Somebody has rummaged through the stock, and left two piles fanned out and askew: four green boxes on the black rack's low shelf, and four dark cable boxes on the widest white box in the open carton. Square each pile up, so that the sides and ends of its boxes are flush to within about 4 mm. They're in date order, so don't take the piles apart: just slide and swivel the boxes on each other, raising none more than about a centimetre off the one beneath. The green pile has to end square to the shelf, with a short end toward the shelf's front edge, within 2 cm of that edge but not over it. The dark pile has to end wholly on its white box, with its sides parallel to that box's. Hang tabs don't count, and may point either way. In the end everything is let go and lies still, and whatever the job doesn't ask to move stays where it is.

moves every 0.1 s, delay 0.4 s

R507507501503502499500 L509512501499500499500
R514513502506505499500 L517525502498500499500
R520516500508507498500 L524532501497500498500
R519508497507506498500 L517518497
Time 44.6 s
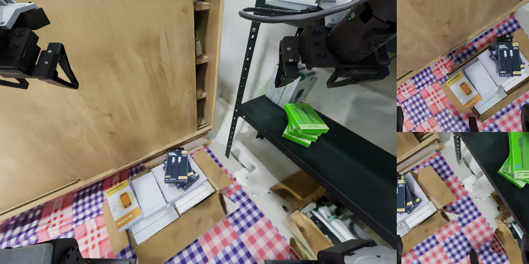C546 R551541321499587549600501499098 L427542321499588547600501500098

R520507497508506496500 L516516497500497499500
R522510501509507496500 L518519500501497499500
R527515500509509495500 L523527500499498498500
R522510499506507495500 L515519498
R521509499507507495500 L514519499
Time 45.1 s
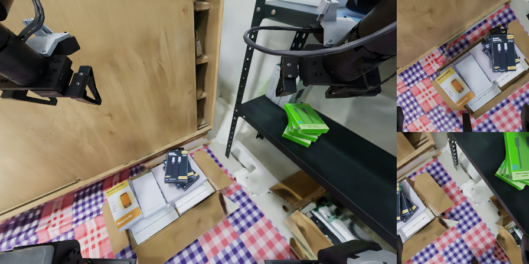C546 R554547322501584554600502495098 L434553322503591542600498498098

R523511501509507495500 L517521502501498499500
R526515500509509495500 L522528501499498499500
R521510498506507496500 L515519500
R520510499506507496500 L514520501498497499500
R522511502508508495500 L517525504499498498500
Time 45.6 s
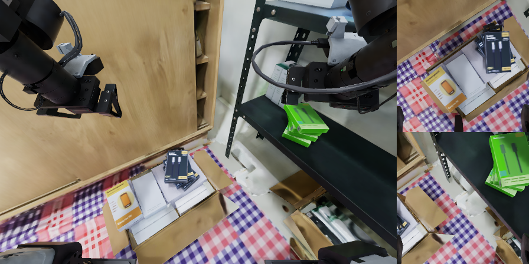C546 R560553324507577563599502487098 L442564323505592540600496499098

R525516501509509495500 L522534504497499498500
R521511499506507495500 L515526501496498499500
R521511499506507495500 L514525503496498499500
R521511502508508495500 L516527507498498499500
R524517501508509495500 L521535506497499499500
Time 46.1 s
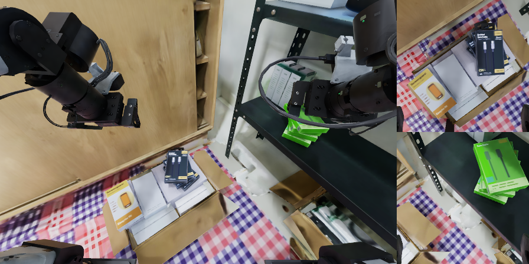C546 R567560325514570570598502479098 L450575325507592539600493499098

R519512499505507496500 L514527502496499499500
R519512500504507496500 L515525502496499498500
R519511503506506496500 L519527505497499497500
R521516503505507496500 L525535504495501495500
R518513500503506497500 L519530500494500496500
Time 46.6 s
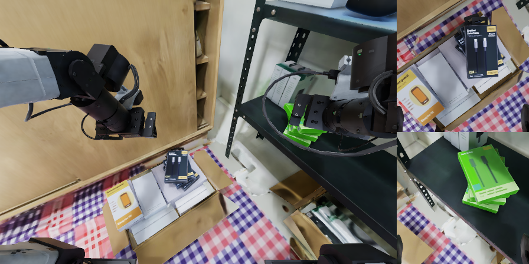C546 R573567327521562575596502471098 L458587327509593535600491499098

R517514502502504497500 L518527505495500496500
R517515505501503497500 L518524511497500496500
R515519505 L518526512497500497500
R511518505 L516522510498500497500
R507511503 L512512507
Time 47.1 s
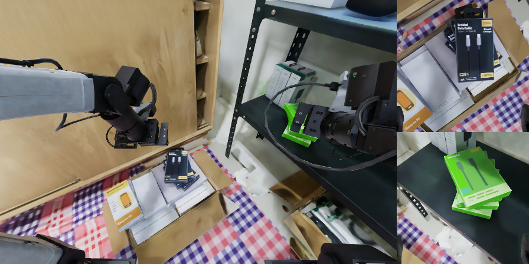C546 R578573329527556578594502466098 L464599330511594531599488500098

R505508503 L509509506
R504506503 L508509506499501499500
R504507503 L508511505
R504507502 L508509506
R505505502 L507506507500500499500
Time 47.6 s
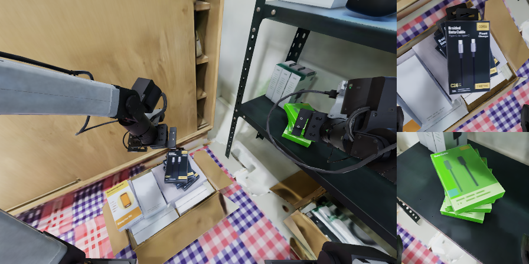C546 R583578331531555577593501463098 L468608334513595529599486502098

R505505502 L507505507
R505505502 L507505508
R504505502 L507504509
R503504501 L507501508
R503502500 L506498507
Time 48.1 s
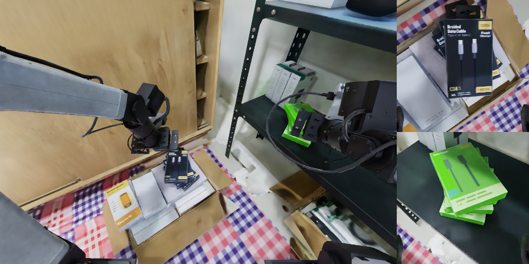C546 R584581333530555578593501463098 L469613335512596527599487502098

R503501499 L506496507
R503501499 L506496506
R503500499 L506496507
R503500499 L506496507
R503500500 L506496506
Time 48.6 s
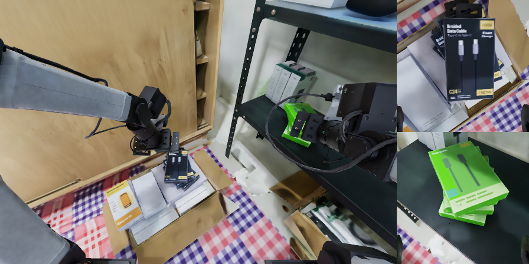C546 R584582334530556577593500463098 L469615335512596526599487503098

R503500500 L506496506
R503500500 L506496507
R503500499 L506496507
R503500499 L506496507
R503500499 L506496507
R502500500 L506496507
R502500500 L506495507
L505496505
L503497503
L502498502
L502498502
L502498502
L502498502
L502498502
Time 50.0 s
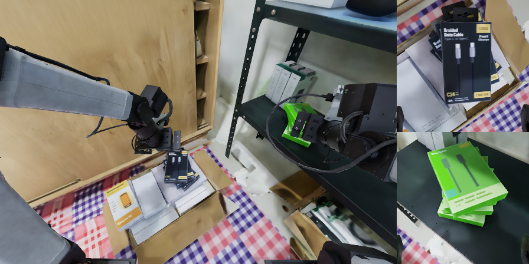C546 R585582334530555578593500463098 L470614336513595527599486502098

hold
hold
hold
hold
R506501512499495501500 L504514505494500503500
R513502523499489501500 L508527510489500506500
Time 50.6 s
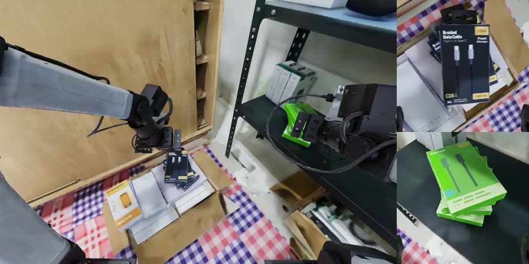C546 R585582333531555577593500463098 L471614337513595528599486502098

R511500526499487500500 L507530509489500506500
R508490533502483500500 L505532508488500507500
R508487538503481499500 L504532510488499508500
R507488535503483499500 L504528511490499507500
R507490535502481499500 L501527506491499507500
R508490536503481500500 L499522504492499506500
R508489534503483499500 L498518505494499506500
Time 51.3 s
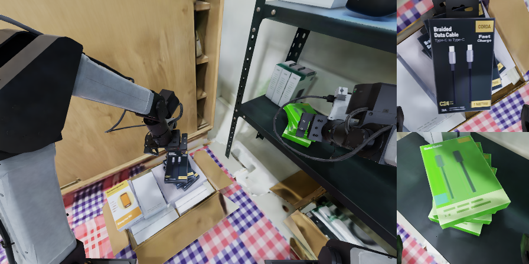C546 R591587340523559577596500472098 L475624341509599513600491503098

R504491530503484499500 L498516504496500505500
R502491527503486499500 L497514504499500504500
R502492523503488500500 L497512504499500503500
R500492516502492500500 L495508501499500503500
R499494511502494500500 L496507502500500503500
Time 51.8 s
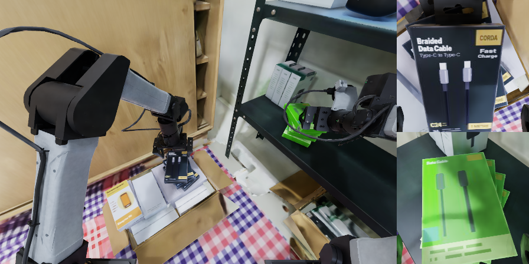C546 R597589352507561579599501490098 L477635344504600500600496504098

R499496508502496500500 L496507501500500503500
R500499507502498500500 L497508502500500503500
R501499507503499499500 L497508501500500504500
R501501505 L497505501501500503500
R500506502 L496503501501500503500
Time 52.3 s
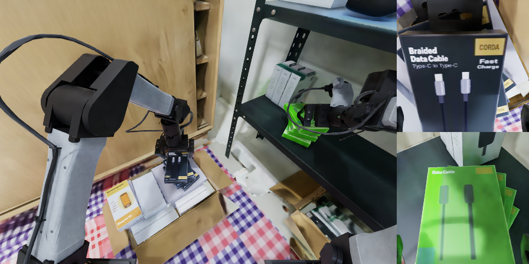C546 R597590357499560580600502500098 L478638345503600499600497504098

R500509499 L495502500501499503500
R499507499 L494502500500499503500
R499504500 L494502499500500503500
R498502500 L494502499500500503500
R498502500 L494503499500500503500
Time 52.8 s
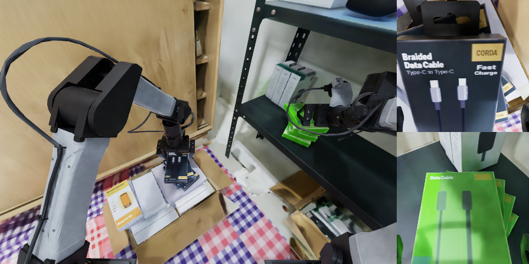C546 R598590359499558582600500501098 L479639346503600499600497503098

R498502500 L494502499500500503500
R498501501 L494502499500500503500
R498501501 L494502499500500503500
R498501501 L494502499500500503500
R499501501 L494502499500500503500
R499501501 L495502499
L496502499
L497502498
L498502498
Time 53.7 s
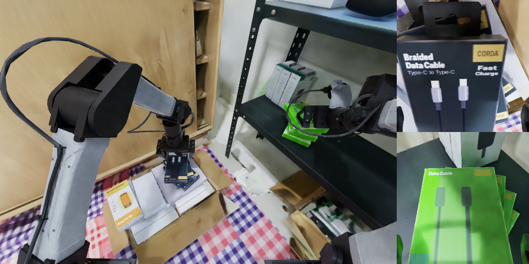C546 R598591358499558581600501501098 L478639346502600499600498504098

L498502498
L498502498
L498502498
L498502498
L498502498
L499502498
hold
L499501499
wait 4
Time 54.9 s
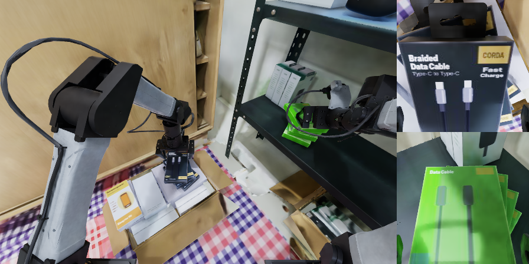C546 R598592358498558581600501501098 L478640346500600499600500504098

R500501500 L493503502
R500503500 L487506505
R500506500 L494508502
R500507500 L501509500
R499511499 L503511501
R499514498 L500511502
R498517496 L498511503
R497519494 L498509504
R497518494 L498508505
R497515494 L499505505
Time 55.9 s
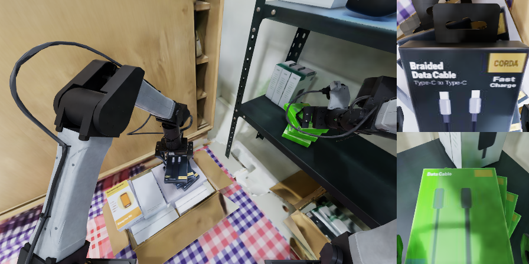C546 R599593360499557582600500501098 L476644346500600498600500505098

R497513494 L502503505
R497513494 L505502504
R497512494 L505501504
R497511493 L503500504
R497509494 L502499504
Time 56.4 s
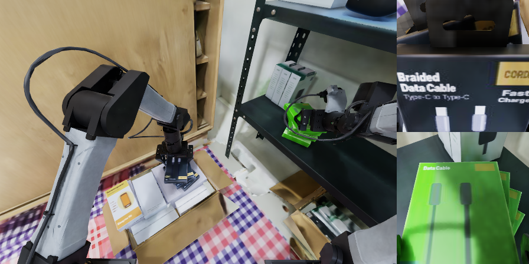C546 R599596360498557582600501502098 L476648346499600497600501505098

R497508494 L502499505
R497508494 L502499503
R497508494 L502499503
R497508494 L502499503
R497508494 L502499503
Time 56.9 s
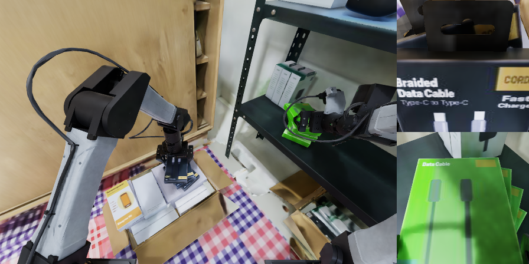C546 R599597360498557582600501502098 L476648346499600498600501505098

R497508494 L501499502
R498506496 L501499502
R499502498 L501499502
L501499502
L501499502
L501499502
L501499502
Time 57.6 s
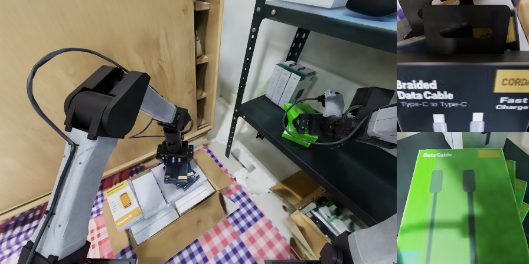C546 R598599359498558581600501502098 L476648347500600498600500505098

L501499501
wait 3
R500500500500500500475 L500500500500500500474
R500500500500500500475 L500500500500500500474
R500500500500500500483 L500500499500500500487
R500500500500500500484 L500500499500500500489
R500500500500500500484 L500500499500500500490
L500500499500500500490
R499490502502504499490 L500488503501497498490
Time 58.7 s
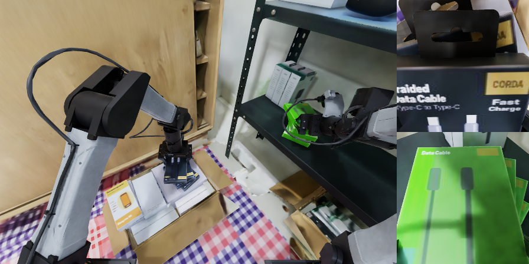C546 R598599358498558581600501502090 L476648347500600499600500505084

R499480504505507499490 L500475506502494496490
R500479505505514499490 L498484503499488497490
R500480507505518499490 L499492501498484498490
R500484506504516500490 L499494503499485498490
R503494503501515501490 L499494505499483498490
R504499502500514501490 L499494505498483498490
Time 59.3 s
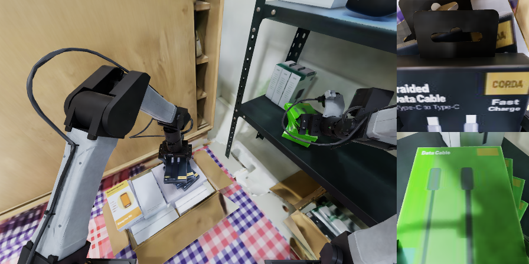C546 R598599358501558582600501498090 L476648347500600498600500505083

R503499503500511500490 L500495505498484498490
R502498503500508500490 L499498503498485498490
R502498502500506500490 L499500501498486498490
R502499502501504500490 L501501501499490499490
R502500501501501500490 L503501503500493500490
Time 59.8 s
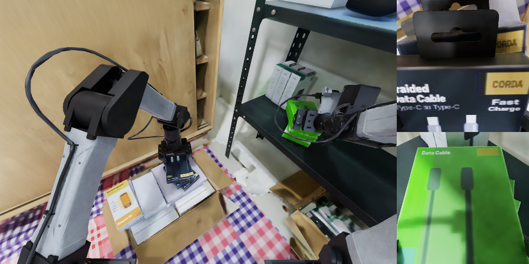C546 R597597360513557581599501483090 L476646348500600498598501520083

R502502500 L505502505502496501490
R501503500 L504502504502497501490
R500503501 L502503502
L502505501
L501504501
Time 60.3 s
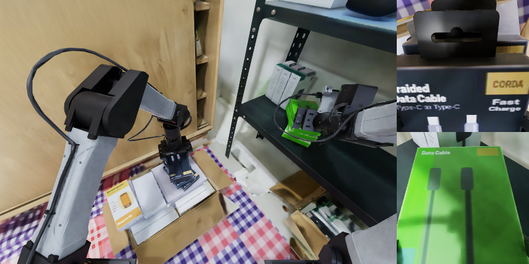C546 R598597360517556581598501479090 L476646349500600498595500530083

L501503500
hold
hold
hold
hold
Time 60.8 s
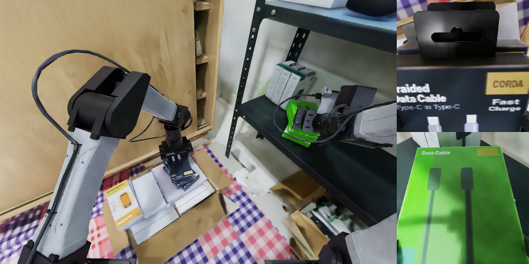C546 R598598360517557581598501479090 L477648350500600499595501531083

hold
hold
hold
hold
hold
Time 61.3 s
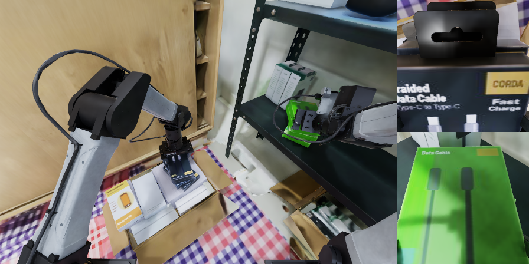C546 R598598360517557580598501479090 L477648350499600499595501532083

hold
hold
hold
hold
R500501500 L499500500500500500517
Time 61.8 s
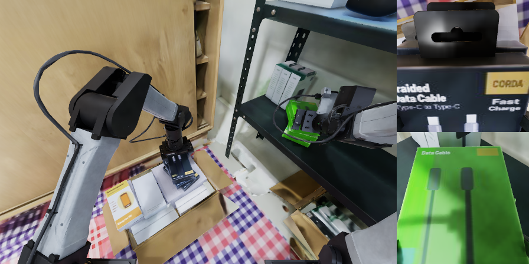C546 R598598360517557580598501479090 L477648350499600499594501533083

R500504500 L499500500500500500517
R500504499 L499509499499500500511
R500505498 L498517499
R500504497 L498516499
R499505497499500500514 L498512497
R499505498499500500509 L499506500
R499510496498499501507 L499503502
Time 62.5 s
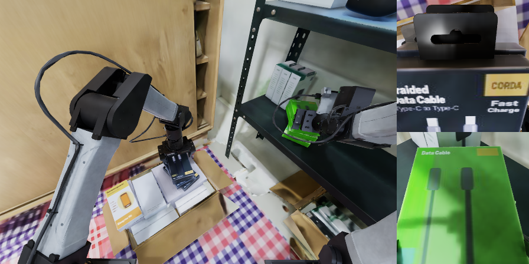C546 R598598361518556581598500479090 L477649351499600500594501533097

R498516494497499501500 L499502501
R497518494497499501500 L499500501
R497519493497499501500
R497518492497499501500
R497514493497499501500
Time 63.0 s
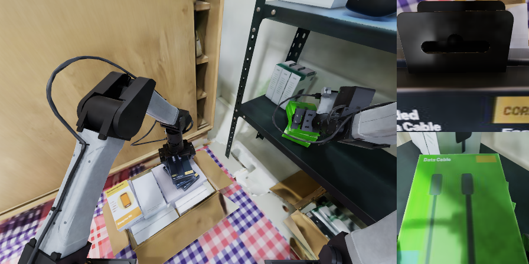C546 R599598361518555582598500479098 L477653350499600499594501533097

R497513493497499501500
R497512494497499501500
R497510495
R498507496498499501500
R498505496
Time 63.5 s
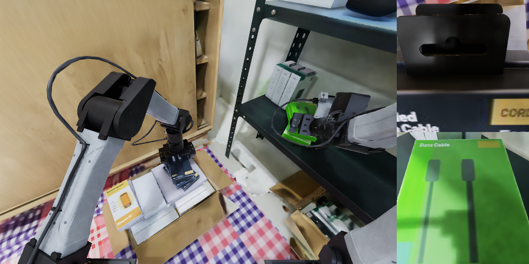C546 R598602360518556581598500479098 L477653351499600499594501533097

R498506496
R498505496
R498506496
R498505496
R498505496
R498506496
R498505496
R498505496
R498506496
R498505496
R498505496
R498506496
R498505496
R498506496
R498506496
R498506496
R498506496
R498505496
R498505496
R499504497
R499504497
R499504497
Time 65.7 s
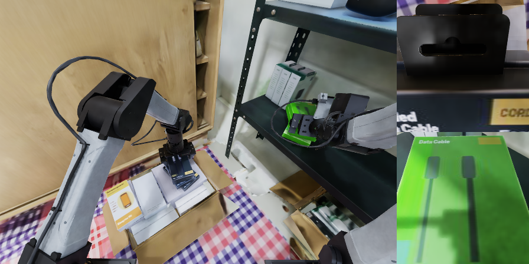C546 R598603360517556581598501479098 L477653351499600499594501533097

R499503498
R500501499500500500475 L500500500500500500475
R501499501500500500475 L500500500500500500475
R500499501500500500481 L500500500500500500487
R500499501500500500481 L500500500500500500487
R501499501500500500481 L500500500500500500487
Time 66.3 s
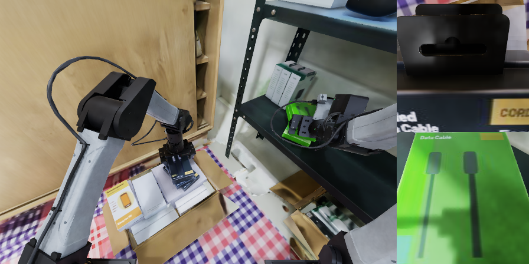C546 R598603360517556581598501479096 L477653351499600499594501533092

hold
R500488501503504499490 L497490496499496499490
R499476501506508498490 L494480493499493497490
R500477498505514498490 L493480491500487497490
R500479496504520499490 L493481492501480496490
R502481497504520499490 L495483498503480497490
R504483496504519499490 L497483501503481497490
R506482497505515498490 L502489506504487499490
R506482498505511498490 L505493510505492500490
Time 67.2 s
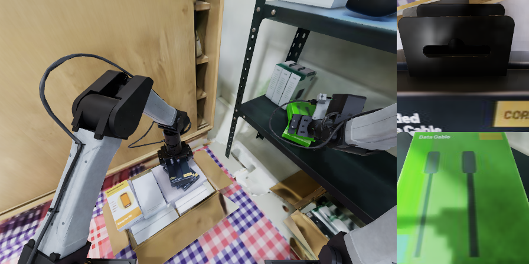C546 R597603359522556580596501473093 L475652346499600495593502537087

R505481499505507498490 L507496512505495501490
R503481501505505499490 L505496511504496501490
R502485501504503499490 L504497510504497501490
R502488501504502499490 L504498510504498501490
R502491501503501499490 L504499510503498501490
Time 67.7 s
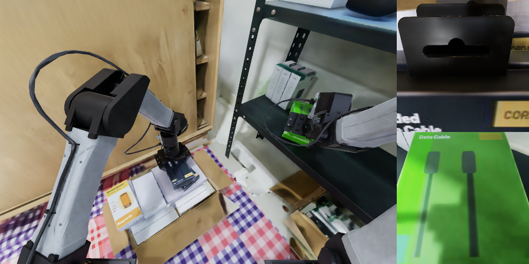C546 R597603358534557575591500459093 L474652344501600495586502551087

R503493501 L504500509503498501490
R503495502502500499490 L503501509503498501490
R502496502 L503500509503498501490
R501496501 L503500508503498501490
R502496501 L503500508503498501490
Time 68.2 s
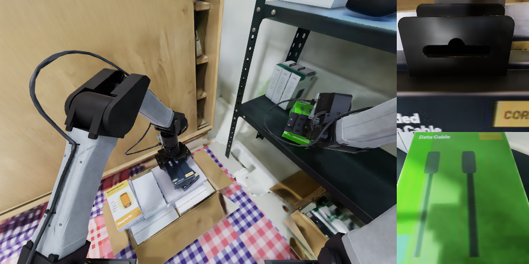C546 R597603357535556575591500458093 L474652345501600496586501552087

R502495501 L503500508503498501490
R502495501 L503500508502498501490
R502495501 L503500507502498501490
R502495501 L503499508502498501490
R502495501 L503499507502498501490
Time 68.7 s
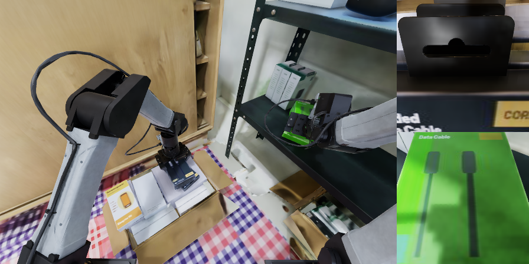C546 R597603358535556575591500458093 L474653345501600497585501552087

R502496501 L503499508503498501490
R502496501 L503499508503498501490
R502497501 L503499507502498501490
R501497501 L503499507502498501490
R501497501 L503499508502498501490
R501497501 L503499508503498501490
R501497501 L503499508503498501490
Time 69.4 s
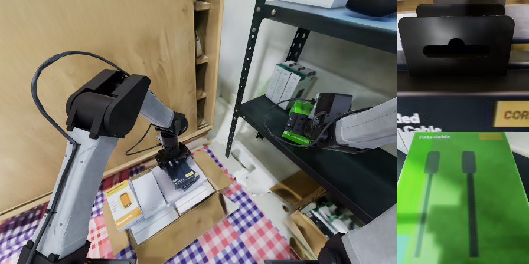C546 R597602358535556576591500458093 L474653345500600497585501552087

R501497501 L503499507502498501490
R501497501 L503499507502498501490
R501497501 L503499508503498501490
R501497501 L503499508503498501490
R501497501 L503499507502498501490
R501497501 L503500507502498502490
R501497501 L503501506502497503490
R501497501 L503501507503497502490
R501497501 L503501507503497502490
R500498501 L503499507502498501490
R500497501 L503498508502499500490
R500498501 L503498508
R500497501 L503498508
R500497501 L503498508
R500498501 L503498508
R500497501 L503499507
R500498501 L502500505
R500497501 L501500502
R500498501
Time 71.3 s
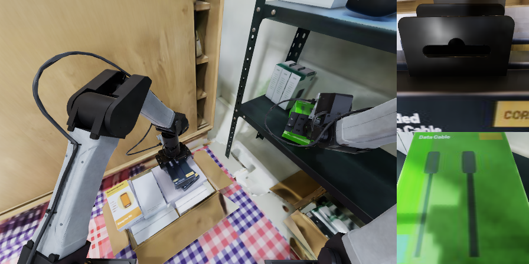C546 R598602358535556575591500458093 L475653345500600497585502553087

R500498501
R500498501
R500497501
R500498501
R500498501
R500501501 L500500501501500500514
R500504500 L500500501500500500512
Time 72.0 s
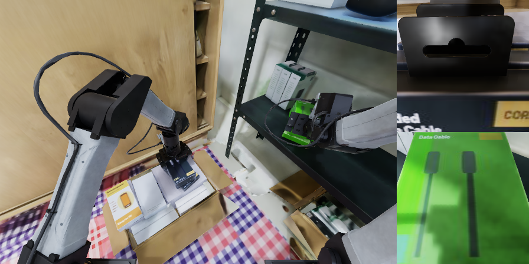C546 R598602358535556575591500458093 L475653347500600498585501553087

R499505500 L498510500500500500509
R499509498498499501490 L497519499499501501500
R498511497497499501514 L495520496
R498511497497500501506 L495515496
R497518495496499501505 L497505501
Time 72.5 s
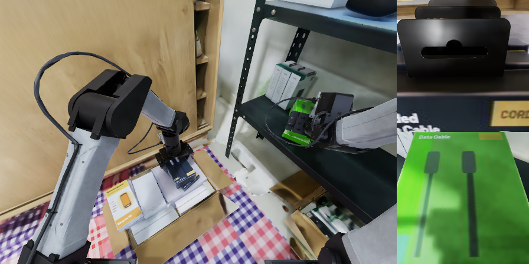C546 R598601359535553577591501458093 L475653347500600499585500553097

R496523493496499501500 L498500503
R495529491495499502500 L498499503
R494534487492499502500 L497500501500500500500
R494533488492499502500 L497500500
R495527490494499502500 L497501499
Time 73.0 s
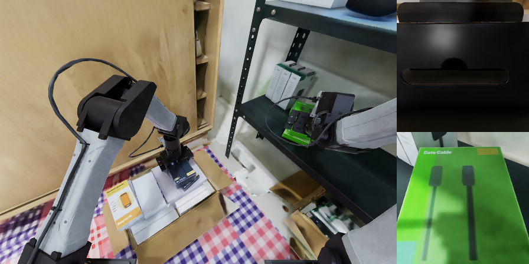C546 R598600359536552578591501458098 L475658347499600498585501553097

R495525490494499502500 L496501499
R495525490494498502500 L497501499
R496521492495499502500 L497501499
R497517493495499501500 L496501499
R497516493496500501500 L496501499
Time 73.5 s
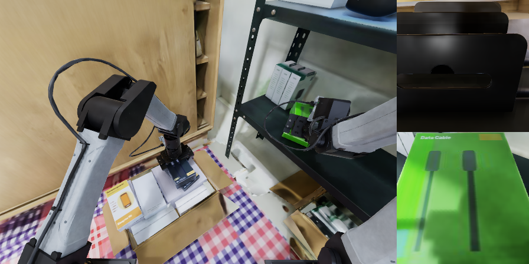C546 R598604358535552578591501458098 L475658348500600499585501553097

R497516493496500501500 L496501499
R497517493495500502500 L496501499
R497519492494500502500 L496501499
R497518492494500502500 L497501499
R497518492494500502500 L498501498
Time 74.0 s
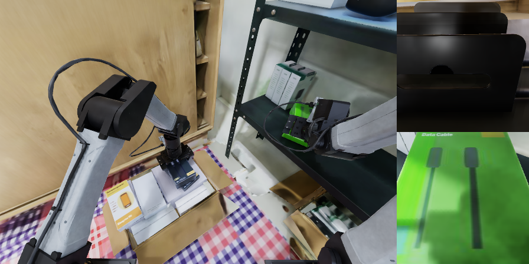C546 R598605358535552578591501459098 L475658348500600499585501553097

R497518492495500502500
R497518492495500502500 L499501498
R497518492495500502500 L499501498
R497518492495500502500 L499501498
R497518492495500502500 L499501498
R497518492495500502500 L499501498
R497518492495500502500 L499501498
R497516493495500501500 L499501498
R498510495497500501500
R499505498 L499501499
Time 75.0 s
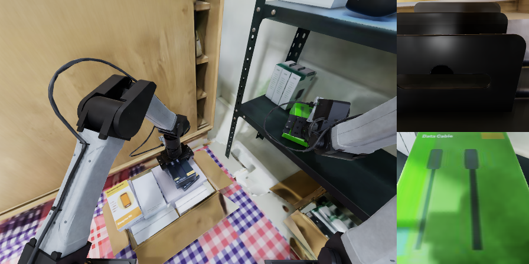C546 R598605358534552578591501459098 L475658348500600499585501553097

R499504498 L499501498
R499503498
R499503499
R499503499
R499503499
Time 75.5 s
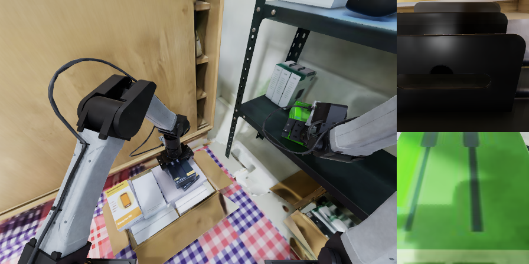C546 R597608357534555577591500459098 L475658348500600499585501553097

R499503499
R499503499
R499503499
R499503499
R499502499
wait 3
R500500500500500500475 L500500500500500500475
R500500500500500500475 L500500501500500500475
R500500500500500500481 L501499501500500500485
R500500500500500500481 L501499501500500500485
